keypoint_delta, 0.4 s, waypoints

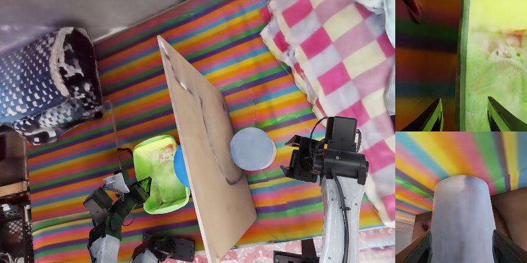R -24 759 26, -60 79 14, -25 -2 -97, 60. L -515 821 -57, 6 82 57, 92 -26 29, 45. Camera 871, -35 93 13, 94 35 0

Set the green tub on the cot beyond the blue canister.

R501501500496499497498499506 L482389484501489514490489517
